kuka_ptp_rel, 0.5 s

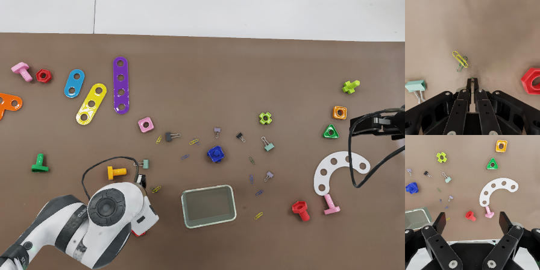R joints 4 -2 0 -96 0 93 10, 539 -356 346, -2 1 -100, -8 -100 -1, 88. L joints -30 -2 -5 -146 0 143 66, 390 182 23, 0 0 -100, -99 11 0, 7. Camera 451 16 883, 15 -3 -99, 1 -100 3

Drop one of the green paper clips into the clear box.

L: PTP_REL {A1 -3.73, A2 1.07, A3 -6.69, A4 12.26, A5 -0.41, A6 -11.16, A7 -10.32}
L: GRIP(0.1)
